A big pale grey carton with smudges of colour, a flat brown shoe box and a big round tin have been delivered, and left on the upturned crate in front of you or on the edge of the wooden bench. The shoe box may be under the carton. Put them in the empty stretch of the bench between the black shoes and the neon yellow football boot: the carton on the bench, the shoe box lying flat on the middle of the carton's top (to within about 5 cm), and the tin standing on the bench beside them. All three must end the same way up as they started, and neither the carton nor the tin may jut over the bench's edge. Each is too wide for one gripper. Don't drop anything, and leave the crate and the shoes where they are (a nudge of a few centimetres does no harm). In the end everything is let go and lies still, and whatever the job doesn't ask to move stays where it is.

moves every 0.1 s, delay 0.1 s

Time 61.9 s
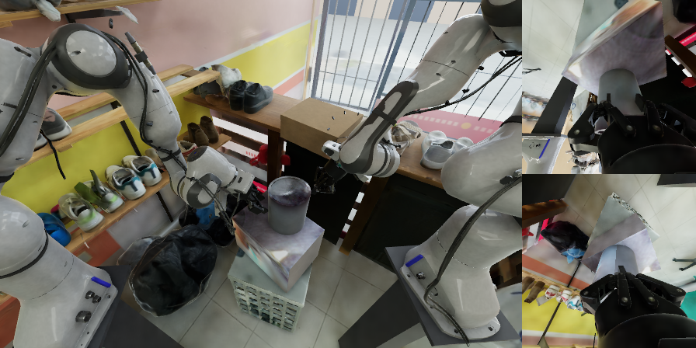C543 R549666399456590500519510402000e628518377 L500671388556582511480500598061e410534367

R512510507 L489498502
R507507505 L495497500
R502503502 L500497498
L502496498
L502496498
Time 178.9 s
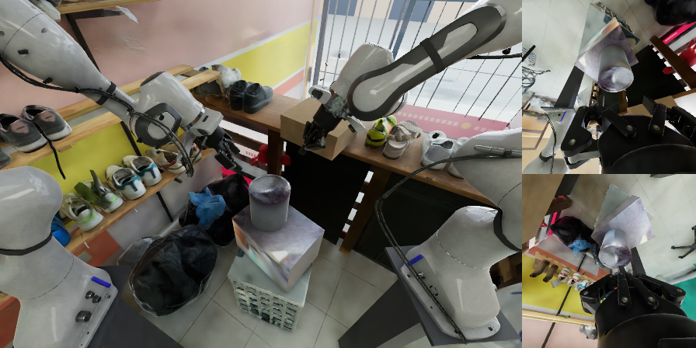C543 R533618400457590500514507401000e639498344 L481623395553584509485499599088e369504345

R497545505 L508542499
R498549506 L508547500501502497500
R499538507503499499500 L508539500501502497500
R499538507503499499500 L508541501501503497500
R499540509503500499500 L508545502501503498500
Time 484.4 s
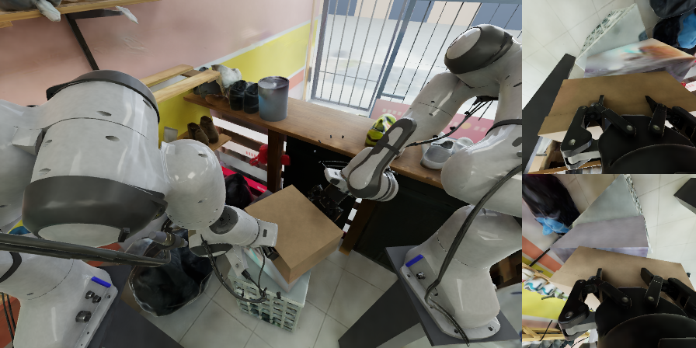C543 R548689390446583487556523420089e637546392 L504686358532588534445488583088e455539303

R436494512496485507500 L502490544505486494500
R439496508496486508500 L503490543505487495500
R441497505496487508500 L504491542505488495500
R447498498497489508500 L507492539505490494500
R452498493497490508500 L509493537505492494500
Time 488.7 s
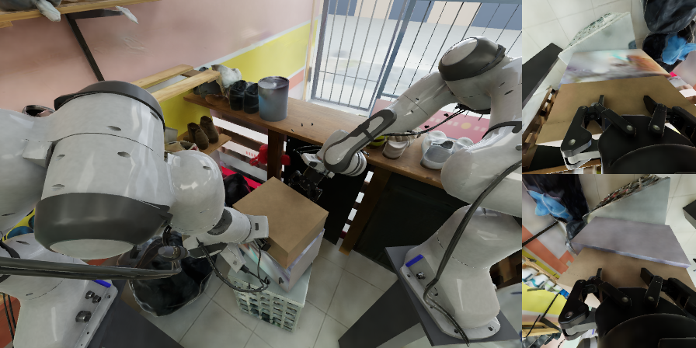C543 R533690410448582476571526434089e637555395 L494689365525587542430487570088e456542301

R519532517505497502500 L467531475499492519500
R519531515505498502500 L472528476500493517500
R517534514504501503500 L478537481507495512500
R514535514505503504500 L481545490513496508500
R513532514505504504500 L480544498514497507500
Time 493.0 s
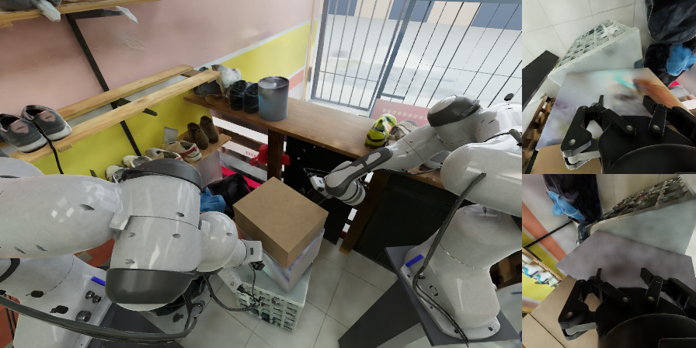C543 R536719414433573486564547439089e646590391 L489719362523588542428486569088e462572299

R494501492 L510501509
R492501489 L513501512
R493500489 L510501510
R493499489 L508501509
R495498490 L507502508
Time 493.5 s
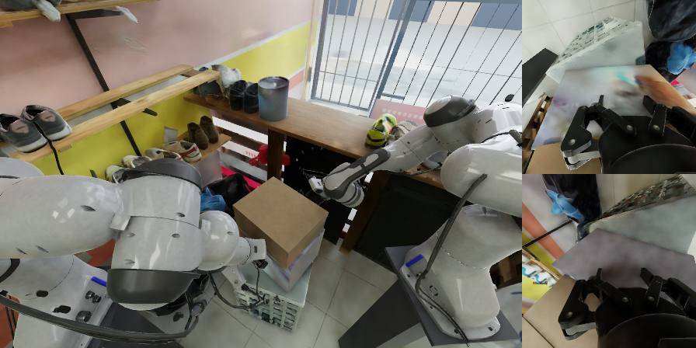C543 R534720412434574487564547440089e644590392 L492719364523587543428486568088e462572299

R495498490 L507502509
R495497490 L507502509
R494497488 L507501509
R493497486 L507501509
R494497486 L506501509
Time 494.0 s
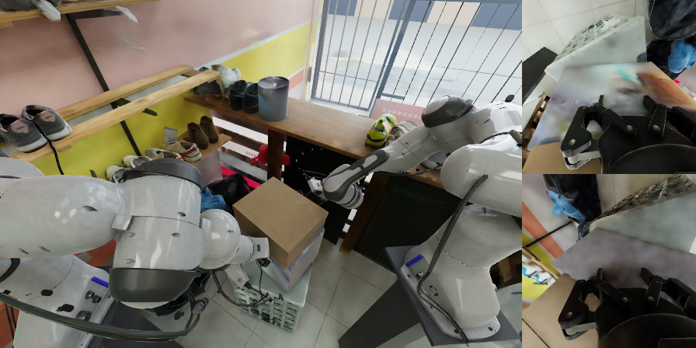C543 R533720411434574488564547439089e643591392 L494719366523587543428485568088e462572300

R494497487 L506500509
R494497487497499501500 L506500509
R494497487497498501500 L506500508
R494497487497498501500e496497502 L505500508
R494497487497498501500e496497502 L505500508
R494497487498498501500 L505500508
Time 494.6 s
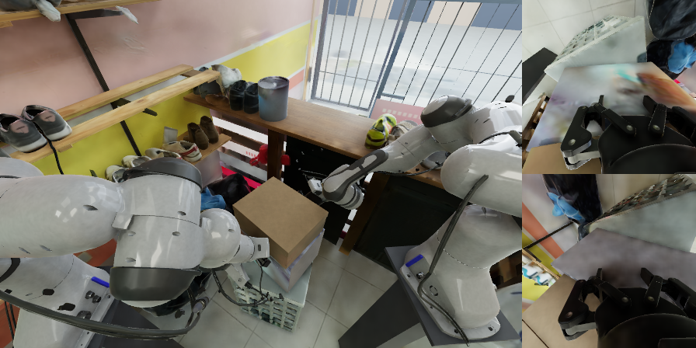C543 R533720411434574489563547438089e643590392 L494719366523588542429485568088e462572300

R494496487 L505499508
R494496487 L505499508
R494497487 L506499508
R494497487 L506499508
R494497487 L506499508
R495496487 L506499508
R482490472496495504500 L519487519503501495500
R469484456493492506500 L532475531505502491500
R460474445491491508500 L542463539507502488500
R452465434489490510500 L551451548509502486500
R452460434489490510500 L551446548509502486500
R453456434489490510500 L550441548509502486500
R453452435489490510500 L550437548509502486500
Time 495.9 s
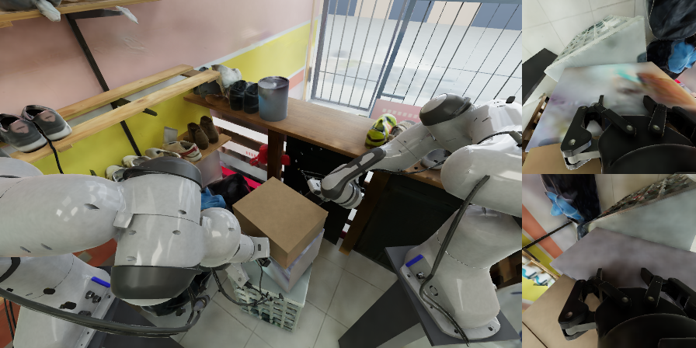C543 R533720410434574488563546438089e641589393 L494719366522588542429485569088e462572300

R453448436490490510500 L550433548509502486500
R453449438490491510500 L550433549509502486500
R453451439490491510500 L550433550509502486500
R453455440490491510500 L550435550509502486500
R453458440490492510500 L550437550509502486500
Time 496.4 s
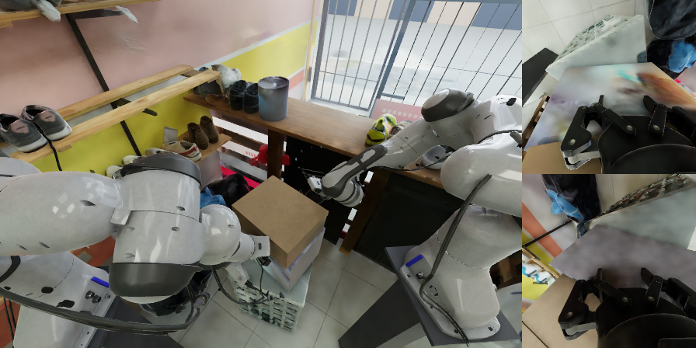C543 R533717410434574487564546439089e642586394 L495717366523588542429486569088e462571301

R453460440489492510500 L550439550510502486500
R453461440489492510500 L550439550510502486500
R453461440489492510500 L550440550510502486500
R453461440489492510500 L551440550510502486500
R453462441489492510500 L551440550510502486500
R453462441489492510500 L551440550510502486500
R454462441489492510500 L551440551510502486500
R454462441489492511500 L552440551510502486500
R454462442489492511500e499498501 L552440551510502486500
R454462442489492511500e499497501 L552440551510502486500
R454461442490491511500 L552440551510502486500
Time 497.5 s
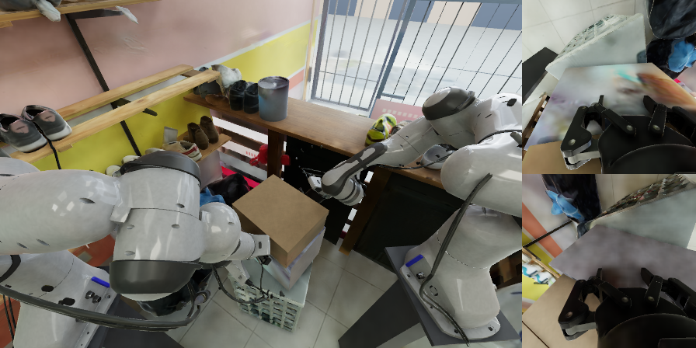C543 R534716411434574487564546438089e642585394 L495717367523588542429486569088e462570301

R453461442490491510500 L553441551509502486500
R453462442490491510500 L552441550509502486500
R453462441490491510500 L552442550509502486500e499484507
R452462441490491510500 L552442550509502486500e499485507
R452463441490490510500 L553442550509501486500
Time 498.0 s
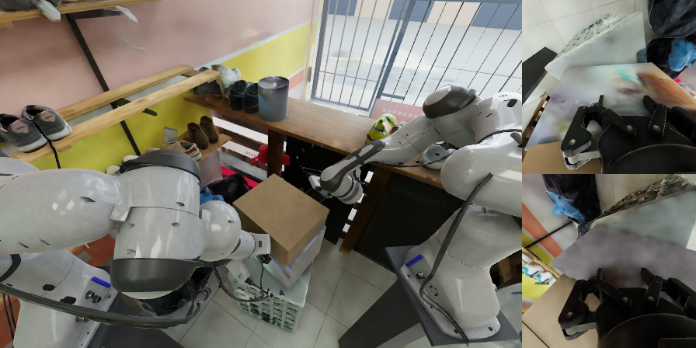C543 R534716411434574487564546438089e641584394 L495716368523588542429486569088e462570302

R452463441490490510500 L553443549510501486500
R452463440490490511500 L553444548510501486500
R452464440490490511500 L553444547509501486500
R452464440490490511500 L553444547509501486500
R453464441490490511500 L553444548509501486500
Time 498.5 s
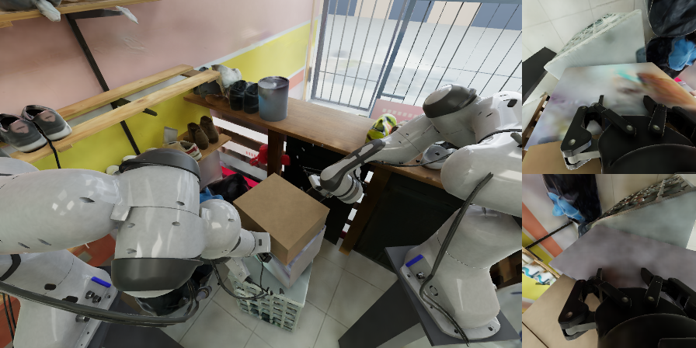C543 R534715412434574487564546438089e641583394 L496716369523588542430486570088e462570302

R453464441490490511500 L554444548509501486500
R453464442490490511500 L554444549509501486500
R453464442490490511500 L554444549509501486500
R453466443490490511500 L555446549510501486500
R453468443490490511500 L555449550510501486500
R452473444490490511500 L556453550510501486500
R452478445490490511500 L557458550510501486500
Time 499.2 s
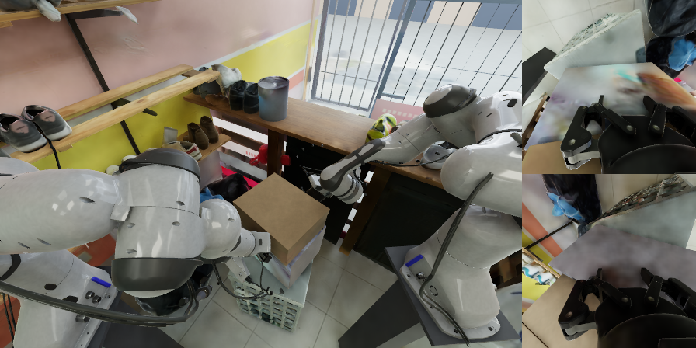C543 R534715412434574487564545438089e641583394 L496716369523588542430485570088e462570302

R452482444490490511500 L556461550510501485500
R452485444491491511500 L556464550510501485500
R455489447491491510500 L550468546509501486500
R459491449492492509500 L546471542508500488500
R468494461494493507500 L535477532506500490500
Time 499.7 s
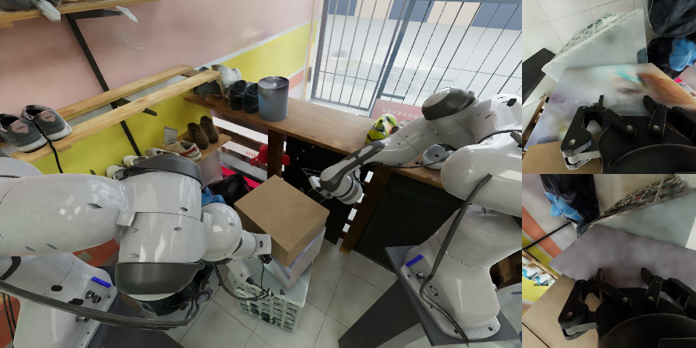C543 R535718412435574486564545437089e641585394 L496719369523588542430485570088e462573302

R477498472496494506500 L523487521504499493500
R484497483498495505500 L514492512502499495500
R491498494500496503500 L505498504501499498500
R491498494500496504500 L505498504
R491498493500496504500e505509497 L505497504
R491497493499496504500 L505497504
R490497493499497504500 L505497504
R490497492499497504500 L505497504
R490497492499497504500 L505497504
R490497492499497504500 L505497504
R490497492499497504500 L505497504
R490497492499497504500 L505497504
R490497492499497504500 L505497504
R490497492499497504500 L505497504
R490497492499497504500 L505497504
R490497492499497504500 L505497504
R477490474496494506500 L520485517503499494500
R464484456493492508500 L535473531505499490500
R457470446492490509500 L543457539507499488500
R451456437491488510500 L550440546508498486500
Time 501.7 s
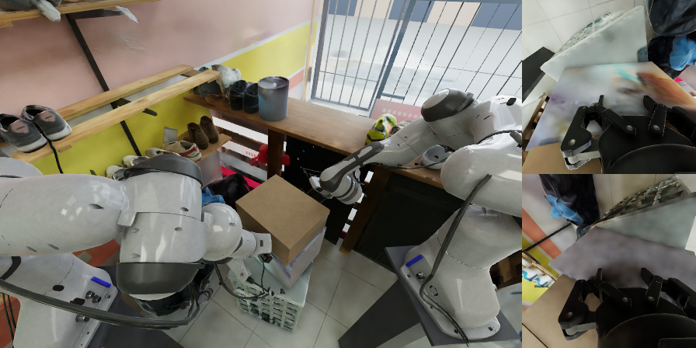C543 R536719413435575487564545437089e641586394 L496719370523588542430485570088e462573302

R453443437492488509500 L549425546508497486500
R455430437492487508500 L548411546507497486500
R457414439492487507500 L547393547507496487500
R459404440492488506500 L546379549508496487500
R461397442492488506500 L546368552508497487500
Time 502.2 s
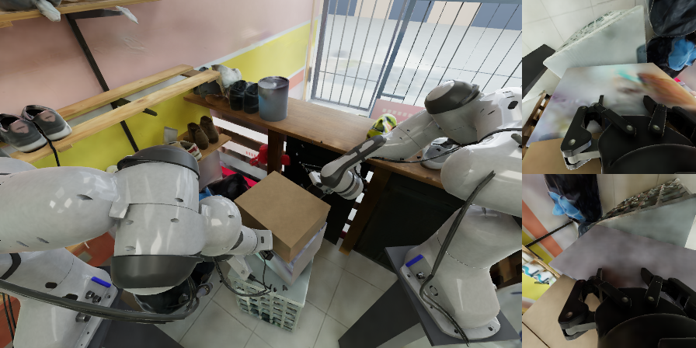C543 R535711415435575487566546440089e642578394 L497712370523588542428486568088e461566302

R463395443491489505500 L547362554509498487500
R465395445491489505500 L548359556509499487500
R467397448490490505500 L549358558509500487500
R468400452490491505500 L549359561509501487500
R469403456490491505500 L550359564509502487500
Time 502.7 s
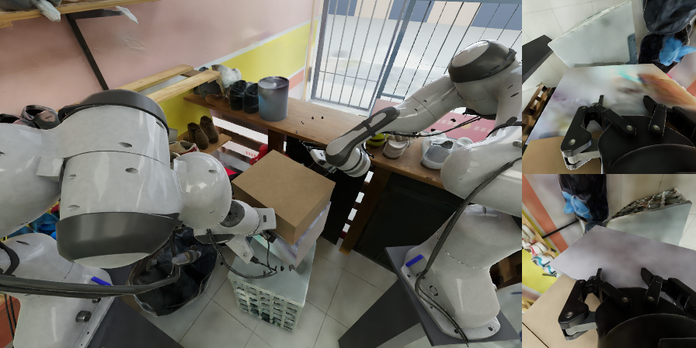C543 R535684421437577487568547444089e644555392 L499687375522587544425486565088e456543301

R469405461490492505500 L550360568510502487500
R469407464490492505500 L551361570511503486500
R469409468490493505500 L552361572511504486500
R469411471489493505500e519471476 L552362574512504486500
R470413475489494505500e519476477 L553363577512504486500
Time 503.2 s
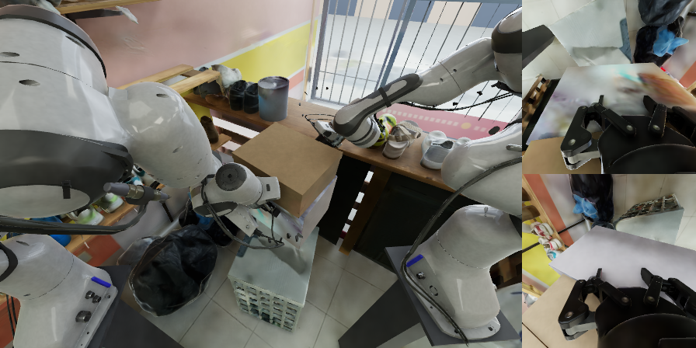C543 R537657430437577488569547445089e649537384 L502660384522586546424485564088e446523302

R470414479489494506500 L554364579513505486500
R471415484490494506500 L557365583513505486500
R472415489490494506500 L558365587514505486500
R474416494490494507500 L561367590515505486500
R476416498490494507500 L563368592516505486500
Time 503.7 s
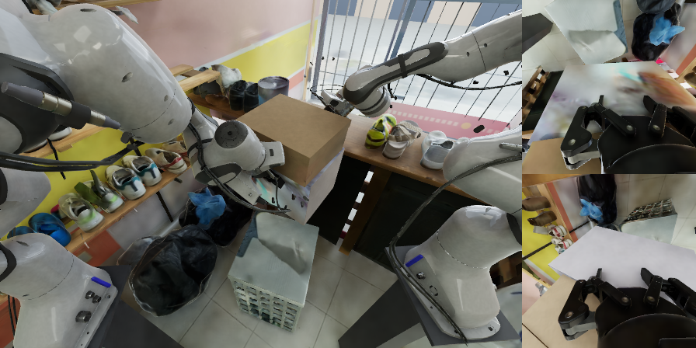C543 R541636440438577487569546444089e654529376 L505639394524584548425485564088e435511304

R478418502489495508500 L565372596516506486500
R480419506489495508500 L567375598516506486500
R483423510489496509500 L570381601517507486500e499506538
R484425513489496509500 L573386602517507486500e506514541
R487431517489496509500 L578395604517507485500
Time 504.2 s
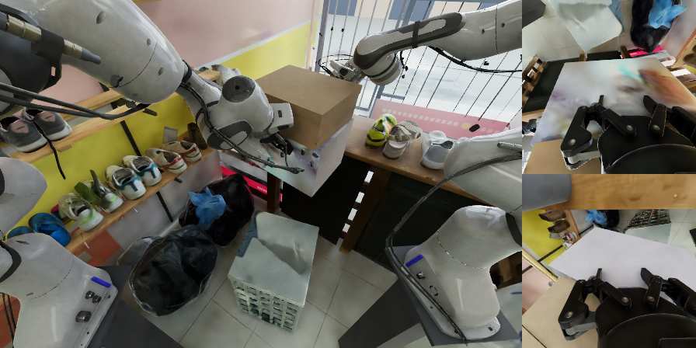C543 R550616457438577488568546443089e655526373 L513617411528581552425485565088e428507311

R489436520490495510500 L581403604517506485500
R491445525490494510500 L583415606517506485500
R492455528490494511500 L584426606517506484500
R493466528491493511500 L585438604517506484500
R493473529491493511500 L586444602517506483500
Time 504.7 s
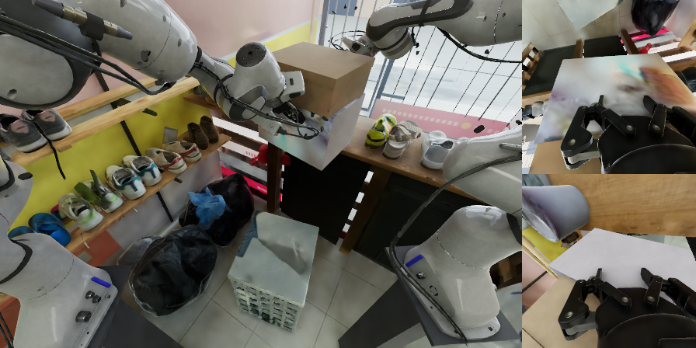C543 R564601479438578491566545439089e652529377 L526603435535576554428484568088e430513326

R495479529492494511500 L588442596518506482500
R499483532493495511500 L595426591520507478500
R504491533494498510500 L602405581522508475500
R500500500500500500500 L500500500500500500500
R500500500500500500500 L500500500
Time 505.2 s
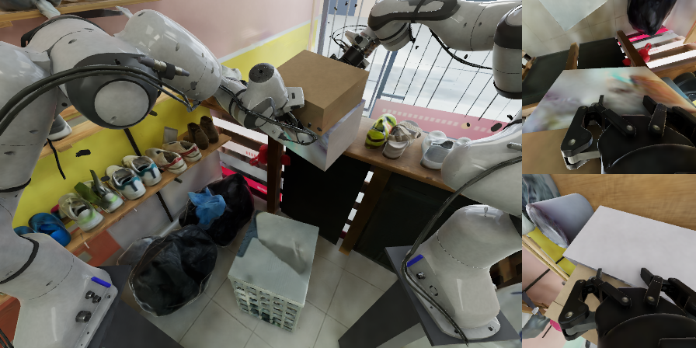C543 R568599490436575484567544441089e646538386 L527621452531579553430481569088e437528340

R502500496 L500501498
R505501499 L502499500
R508501502 L503496501
R510502504 L504494502
R510502505 L505493503502501498500
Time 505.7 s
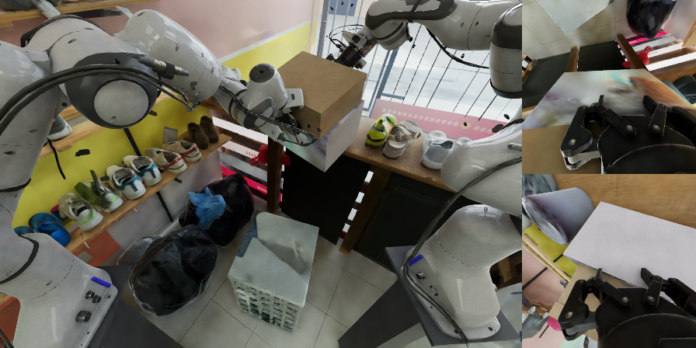C543 R565598489437576483569544442089e645538386 L526623451530581551430481569088e437528340

R511502506500503501500 L505493503502501498500
R511502506500503501500 L505493503502501498500
R511502505 L505493503502501498500
R509501505 L505493503502501498500
R507499504 L505493503502501498500
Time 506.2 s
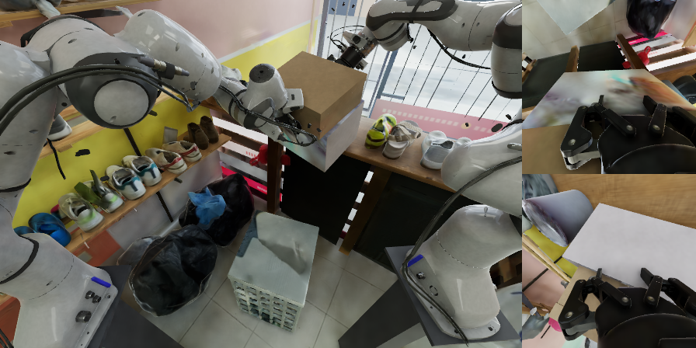C543 R566599489437576483568544441089e646538386 L526623451530581551430482569088e437528340

R504498504 L505493503502501498500
R501497503 L505493503502501498500
R500498502 L505493503502501498500
R499499502 L505493503502501498500
L505493503502501498500
